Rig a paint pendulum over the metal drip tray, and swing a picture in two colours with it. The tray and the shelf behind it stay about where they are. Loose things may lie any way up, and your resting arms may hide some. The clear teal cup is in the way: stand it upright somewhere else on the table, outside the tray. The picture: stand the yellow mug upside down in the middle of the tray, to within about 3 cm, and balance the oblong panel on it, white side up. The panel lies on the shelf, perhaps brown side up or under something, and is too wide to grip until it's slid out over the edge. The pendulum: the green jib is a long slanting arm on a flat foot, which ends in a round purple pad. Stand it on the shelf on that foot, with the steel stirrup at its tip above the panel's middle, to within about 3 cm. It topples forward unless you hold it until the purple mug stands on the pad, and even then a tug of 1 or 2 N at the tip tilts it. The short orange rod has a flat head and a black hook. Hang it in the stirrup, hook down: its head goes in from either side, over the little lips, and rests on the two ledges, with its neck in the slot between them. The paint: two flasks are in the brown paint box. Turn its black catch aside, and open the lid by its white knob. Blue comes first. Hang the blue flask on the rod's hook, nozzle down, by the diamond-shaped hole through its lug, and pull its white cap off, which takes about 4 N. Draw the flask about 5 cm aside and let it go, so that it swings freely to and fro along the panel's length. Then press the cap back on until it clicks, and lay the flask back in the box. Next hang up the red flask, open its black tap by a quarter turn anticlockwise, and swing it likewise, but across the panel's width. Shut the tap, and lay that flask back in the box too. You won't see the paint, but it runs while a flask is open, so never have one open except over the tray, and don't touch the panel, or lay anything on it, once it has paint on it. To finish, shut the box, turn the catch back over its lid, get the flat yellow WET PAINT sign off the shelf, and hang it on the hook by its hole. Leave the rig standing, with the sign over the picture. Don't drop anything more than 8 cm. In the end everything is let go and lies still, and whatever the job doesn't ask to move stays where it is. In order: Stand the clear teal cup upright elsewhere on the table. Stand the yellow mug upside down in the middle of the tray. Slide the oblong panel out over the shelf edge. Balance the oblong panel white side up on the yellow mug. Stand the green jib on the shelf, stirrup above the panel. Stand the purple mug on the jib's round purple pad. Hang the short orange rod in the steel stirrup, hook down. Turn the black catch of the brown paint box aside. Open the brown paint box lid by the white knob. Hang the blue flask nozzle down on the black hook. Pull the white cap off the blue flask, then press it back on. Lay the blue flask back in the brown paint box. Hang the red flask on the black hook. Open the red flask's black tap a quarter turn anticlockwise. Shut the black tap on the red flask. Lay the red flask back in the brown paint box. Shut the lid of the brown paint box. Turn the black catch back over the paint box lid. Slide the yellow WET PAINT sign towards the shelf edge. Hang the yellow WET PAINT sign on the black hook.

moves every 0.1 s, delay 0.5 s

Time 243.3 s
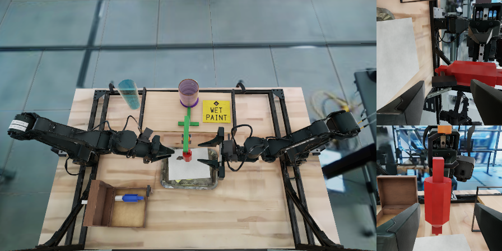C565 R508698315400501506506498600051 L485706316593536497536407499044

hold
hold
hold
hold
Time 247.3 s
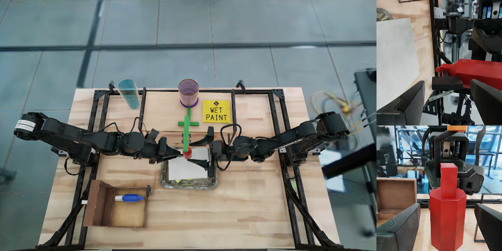C565 R498698315400500505505496600051 L491708316593537497537407497044

R500500500500500500469
R500500500
R500499500
L500499500500500499460
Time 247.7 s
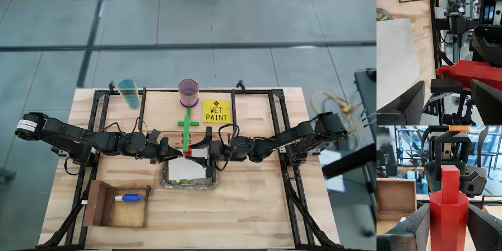C565 R497697315400500505505495600032 L492708316593537497537407497044

L500500500500500500460
L500501501501500500467
L500499500500500500471
L500500500500500500471
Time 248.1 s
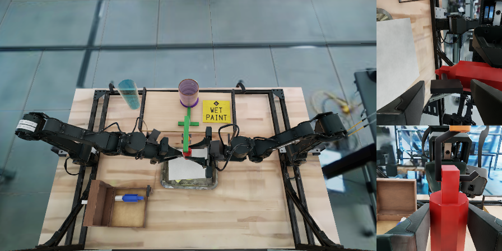C565 R497697315400500505505495600032 L492708316593537497537407497044

L500500500500500500471
L500499500522508499490
L500500500543516498490
L500500501555520498490
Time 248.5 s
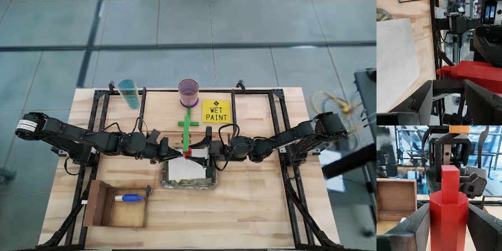C565 R497697315400500505505495600032 L492708316593537497537407496029

L500500500555520498490
L500499500554520498490
L500500500555520499490
L500499500554520498490
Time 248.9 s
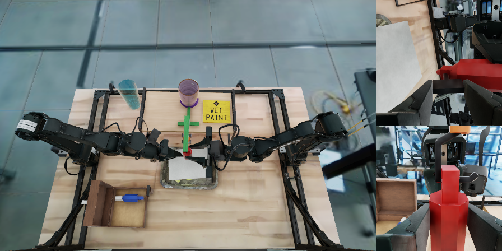C565 R497697315400500505505495600032 L492708316593537497536409477029

L500499500554521498490
L500500500533512499490
L500500500511504500490
hold
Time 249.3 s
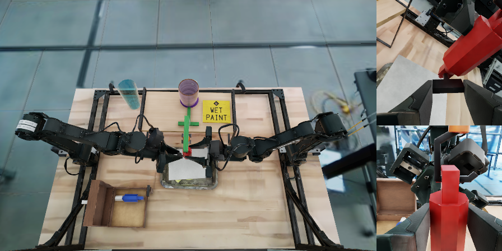C565 R497697315400500505505495600032 L492708316593537498517453413029

hold
L500499500500500500517
L500499500500500500517
L500500500500500500515
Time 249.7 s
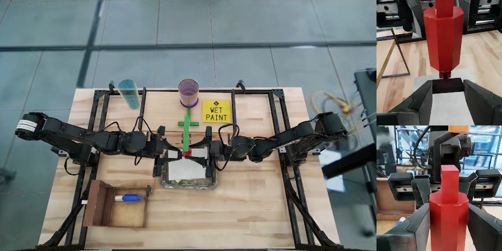C565 R497697315400500505505495600032 L492708316593537498494509401030

hold
hold
hold
hold
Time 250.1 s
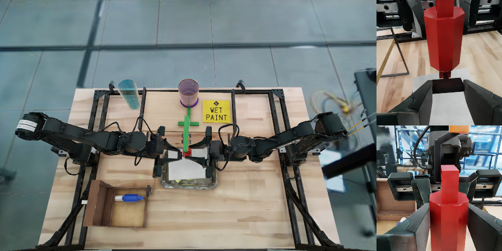C565 R497697315400500505505495600032 L492708316593537498495508400036

R500500500500500500519
R500500500500500500519
R500500500500500500517
hold
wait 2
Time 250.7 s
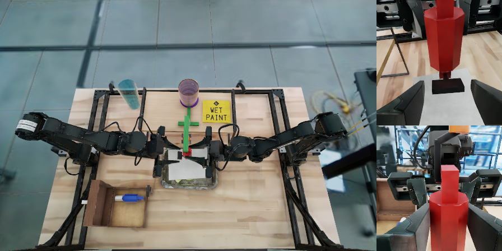C565 R497697315400500505505495600032 L492708316593537498495508400045

hold
R506501499 L495497500500500499500
R512501499 L490494500499500498500
R515502500 L488493500499500497500
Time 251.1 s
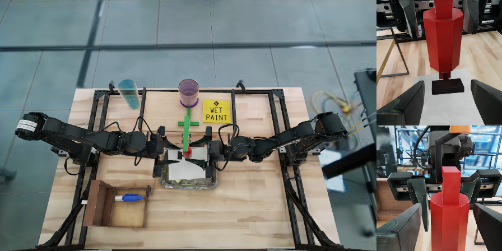C565 R497697315400500505505495600049 L492708316593537498495508400045

R511501500 L491495501
R510501499 L497495500500500496500
R511501500 L502494500499500493500
R512502500 L502494500498500492500
R510502500 L502494499498500493500
R508502499 L502496500499500495500
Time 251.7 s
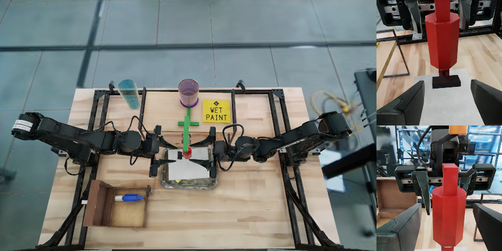C565 R501697314400500504504495600049 L488706316594535497494507400045

R507502500 L502496500499500495500
R508501500 L502497500499500495500
R507500501 L502497499499500496500
R506501500 L502497499499500496500
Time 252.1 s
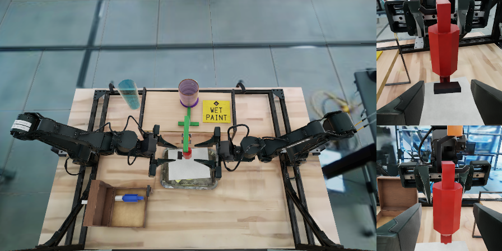C565 R505697314400500504505495600049 L488704316596526497495506400045

R506501500 L502497500499500496500
R506501500 L502497500500500496500
R505501500 L502498500500500497500
R504501500 L502499500499500497500
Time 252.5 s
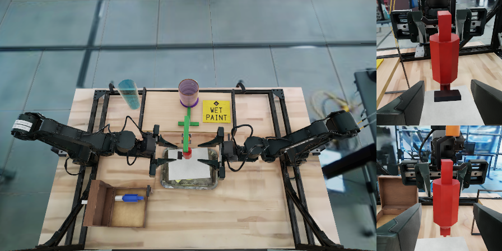C565 R508698314400500505505495600049 L489702316598519497496505400045

R504502500 L501499500
R503501500 L501498499500501498500
L502498500500500497500
L502497500499500496500
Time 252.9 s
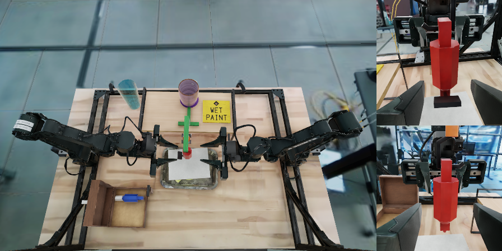C565 R511698314400499504505495600049 L490701316599514497496504400045

L502497500499500495500
L502496500499500495500
L502497499499500495500
L502496499499501495500
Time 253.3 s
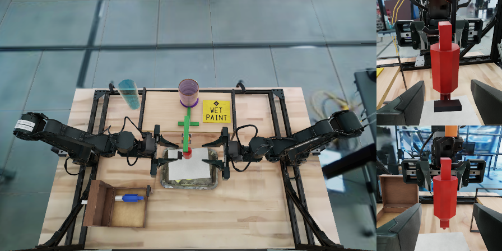C565 R512698314400499505505495600049 L491701315599511496496504400045

L502496500499501495500
L502498500
hold
hold
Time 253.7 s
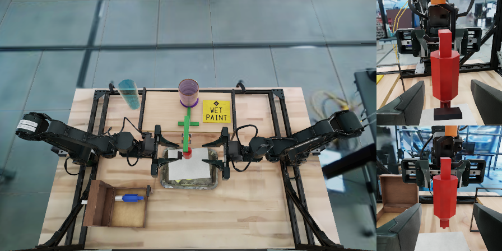C565 R512698314400500505505495600049 L491699315600504496496503400045

hold
hold
L506499500
L511499500499499500500
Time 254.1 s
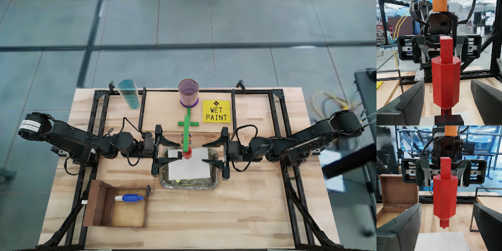C565 R512698314400500505505495600049 L492698315600499496496502400045

L514499500498499500500
L514500500
L513500500498500500500
L512499500
L509499499
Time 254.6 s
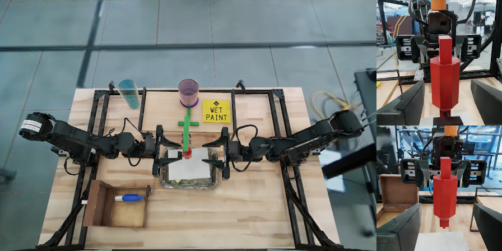C565 R512698314400500505505495600049 L494698315600500496496502400045

L504500500499500500460
L501501500499500501460
L500500500500500501467
L500499500500500500468
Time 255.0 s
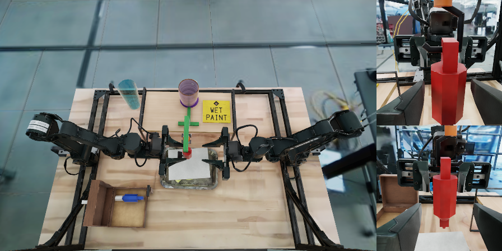C565 R512698314400500505505495600049 L499698315600500497497500400045

L500500500500500500468
L500501500500500500468
L500499504
L499497507
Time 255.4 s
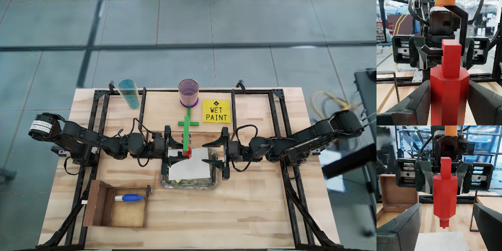C565 R512698314400500505505495600049 L501698315600500497497499400033

L499495508500501500490
L500495507
L500496506
L500497504
L500498505500501499490
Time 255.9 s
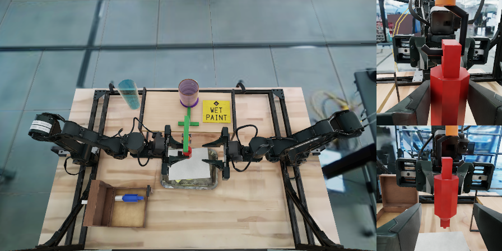C565 R512698314400500505505495600049 L501698316600500497497499400033

L500498505
L500499506
L500499504501501500490
L500499504
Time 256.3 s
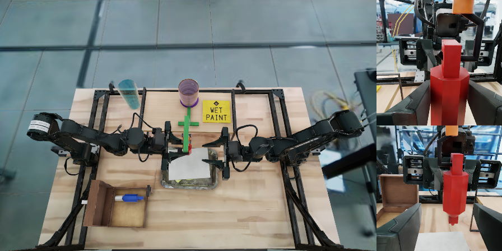C565 R512698314400500505505495600049 L501697319600501496496499400033

L500500505
L500499505
L500499506500501500490
L500499505
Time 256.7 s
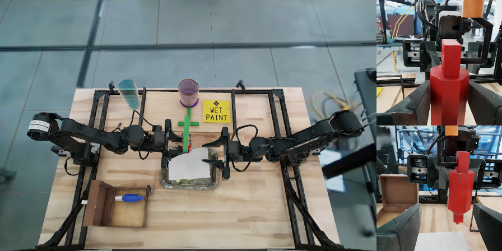C565 R512698314400500505505495600049 L501696320600500495495499400033

L499499505
L500499504
L500499504
hold
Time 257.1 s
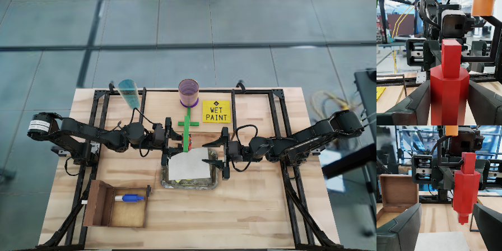C565 R512698314400500505505495600049 L501696322600500494494499400033

hold
hold
hold
L500501500498502502490
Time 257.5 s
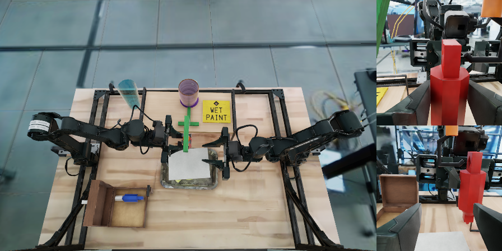C565 R512698314400500505505495600049 L501696324600500493493499400033

L499503499492504505490
L497504498485507510490
L493505497479509515490
L489505497475509518490
L486504497473508519490
L484503496474507519490
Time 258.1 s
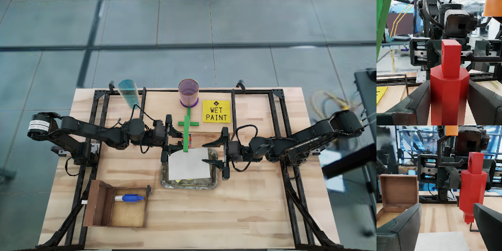C565 R512698314400500505505495600049 L501697324600502491491497400033

L484501496478505516490
L489500497486503510490
L496499499494501504490
L499500500
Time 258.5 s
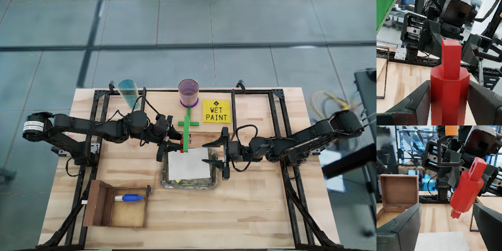C565 R512698314400500505505495600049 L498699323596518478485465408033

hold
hold
hold
hold
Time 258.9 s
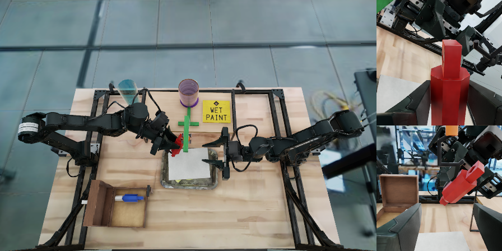C565 R512698314400500505505495600049 L493699322590528467490440421033

L501502497500500501490
L502508489499502505490
L502516479498503510490
L500524468497504515490
L497531458498506519490
L492537451500507523490
L484541445502508526490
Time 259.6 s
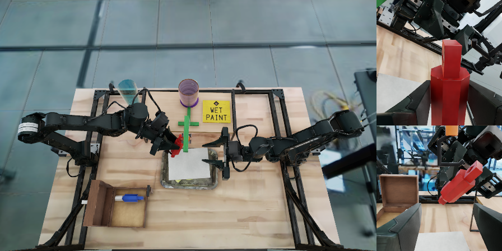C565 R512698314400500505505495600049 L493700321590529466490439421033

L476543442505508527490
L467544443508508528490
L457543446512509527490
L450540453515510526490
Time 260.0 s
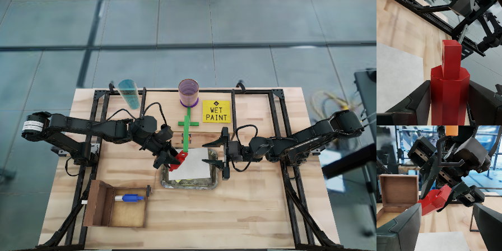C565 R512698314400500505505495600049 L492710307579547460498436423033

L446535461517510524490
L445530469519510521490
L446524476520510518490
L450518484520509514490
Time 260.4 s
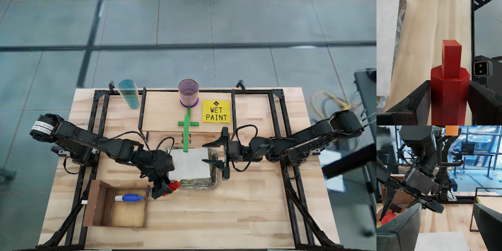C565 R512698314400500505505495600049 L480727284550575457512445417033

L456513491519509511490
L465509495515508508490
L475506497511505506490
L486503499507503503490
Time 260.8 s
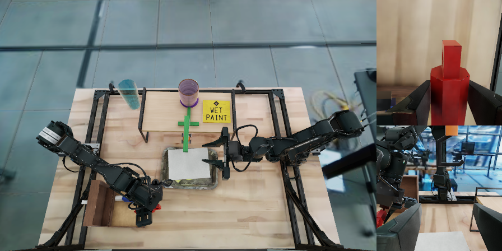C565 R512698314400500505505495600049 L459740269518595474512471405033

L495500500503501501490
hold
hold
hold
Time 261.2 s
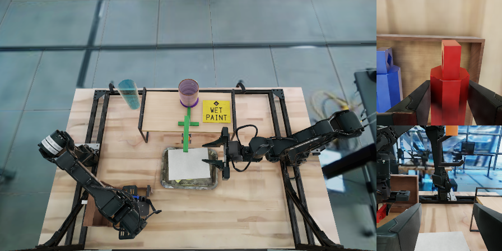C565 R512698314400500505505495600049 L442745266502600496503496400033

hold
L499507500
L499513499
L499515500
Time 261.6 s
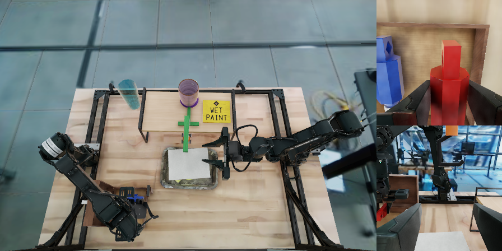C565 R512698314400500505505495600049 L440745266500600500502500400033

L500512500
L500513501
L500513500
L500513500
L500510500
L499508500
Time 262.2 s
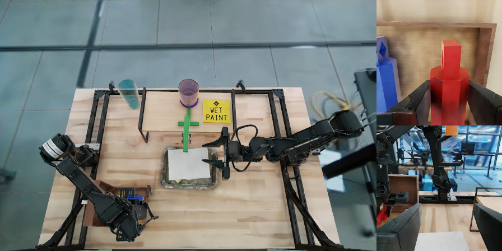C565 R512698314400500505505495600049 L440750265500600500502500400032

L500504500500501500514
L500502500500501500512
L500500500500500500511
hold
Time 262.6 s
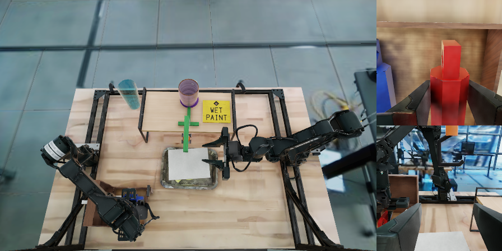C565 R512698314400500505505495600049 L440754266501600500502500400032

hold
hold
hold
L499494500
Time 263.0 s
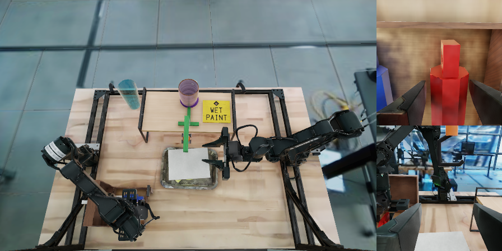C565 R512698314400500505505495600049 L440756266501600500501500400042

L499488500
L500485500
L500485500
L500485500
L500485500
L500491501
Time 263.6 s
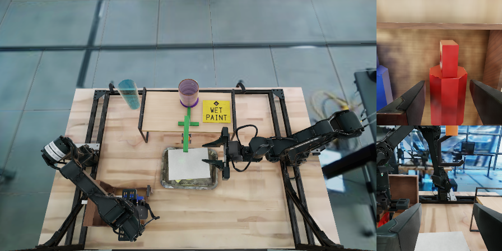C565 R512698314400500505505495600049 L440755265501600500501500400043

L500497501
hold
hold
hold
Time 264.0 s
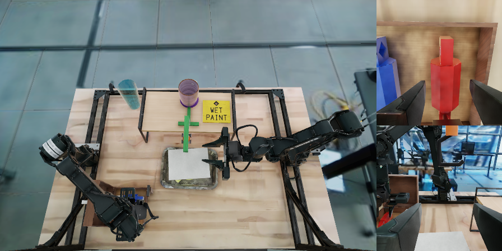C565 R512698314400500505505495600049 L440749265500600500501500400043

L496491498501500498500
L485468495503500492500
L471441493502500485500
L459423498500500480500
L455421507498499479500
L462431515496499481500
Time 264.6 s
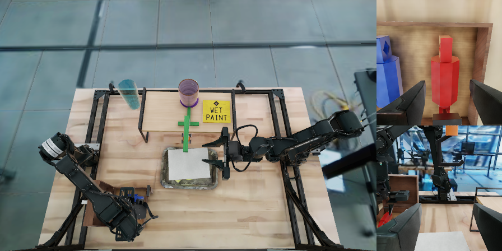C565 R512698314400500505505495600049 L440747265501600500501500400043

L476456514496499488500
L490482507498500495500
L499496502
hold
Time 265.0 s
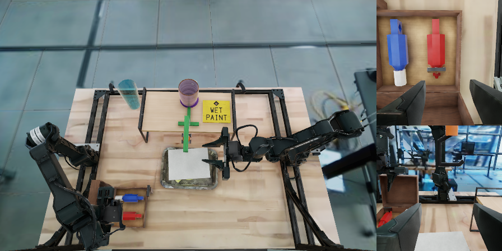C565 R512698314400500505505495600049 L427723264522598501501501400043

hold
hold
hold
L495501501
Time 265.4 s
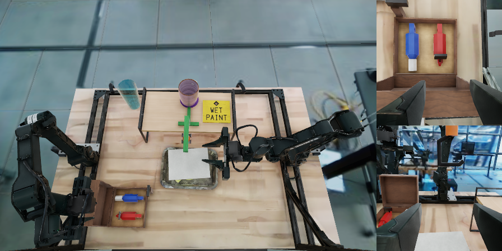C565 R512698314400500505505495600049 L419707267536593498502497400043

L483505504501500498500
L470510509502501496500
L465513514503501494500
L466513516502502493500
L473511515501502493500
L484507511500501495500
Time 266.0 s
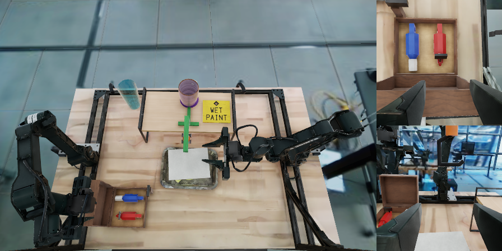C565 R512698314400500505505495600049 L417708268537593498501497400043

L494503505
L499501502
hold
hold
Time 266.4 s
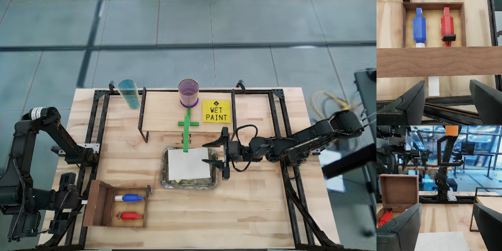C565 R512698314400500505505495600049 L404712273545590499499500400043

hold
hold
L502505501500500500493
L505511501500500500493
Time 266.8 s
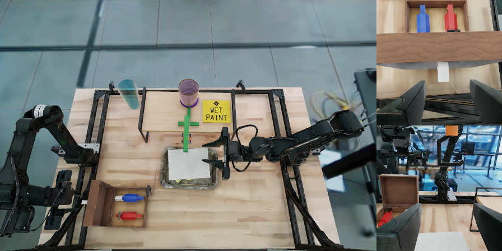C565 R512698314400500505505495600049 L401713275548588499498500400043

L506514502500500500495
L506513501
L506513500
L507514500
L504508500500500500472
L501503500500500500472
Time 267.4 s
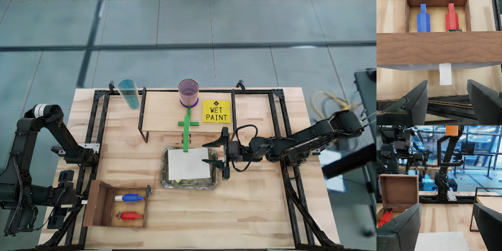C565 R512698314400500505505495600049 L403716275548588499498499400037

L500500500500500500482
hold
hold
hold
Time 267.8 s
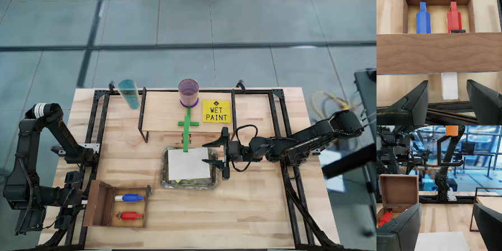C565 R512698314400500505505495600049 L405721276548588499498499400032

L506498500500500501505
L511496500500500503500
L514496500501499504500
L514496500500500503500
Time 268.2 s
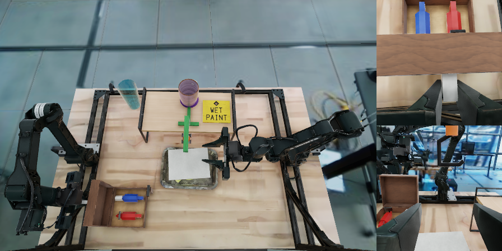C565 R512698314400500505505495600049 L405721275548588498498499400012

L514496499500500503500
L515497499500500503500
L515497499500500503500
L515498500500500503500
L514499500500500503500
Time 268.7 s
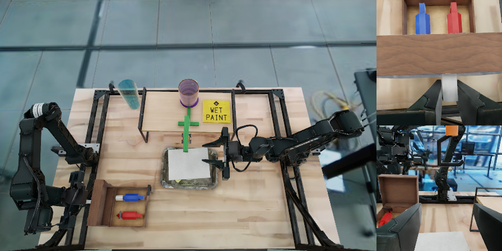C565 R512698314400500505505495600049 L409720276544590499498500400012

L515500500500500503500
L515500499501500503500
L515500499501500503500
L514501499500500503500
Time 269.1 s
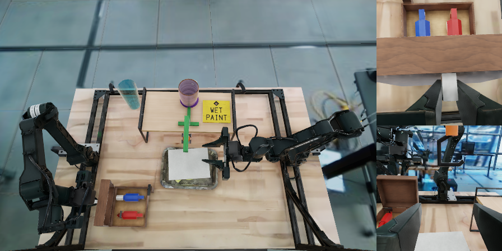C565 R512698314400500505505495600049 L415719276539592499498500400012

L515502499500500504500
L515503500500500504500
L514503500500500504500
L514504499500500503500
